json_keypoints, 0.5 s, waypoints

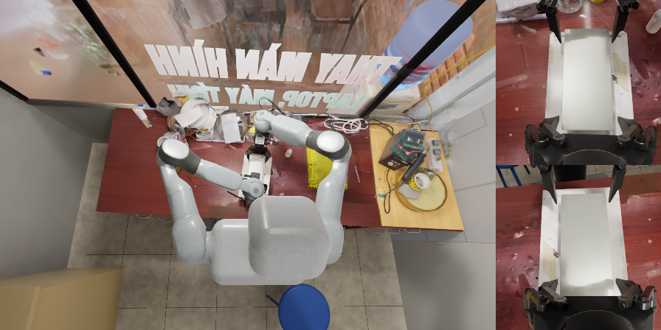R 436 -24 158, -34 5 -94, 15 99 0, 89. L 303 -8 166, 32 -5 -95, -15 -99 1, 89. Camera 31 47 1413, 29 -2 -96, -1 -100 1
{"right": {"points": [476.4, -30.5, 271.0, 428.0, -78.6, 158.1, 443.9, 29.6, 158.2]}, "left": {"points": [265.4, -1.5, 279.3, 295.3, -61.8, 165.9, 311.3, 46.4, 165.4]}}

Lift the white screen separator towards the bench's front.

{"right": {"points": [467.3, -29.3, 246.7, 419.0, -77.8, 134.0, 434.7, 30.5, 133.8]}, "left": {"points": [276.0, -2.6, 253.8, 306.5, -62.1, 140.1, 322.2, 46.2, 140.3]}}
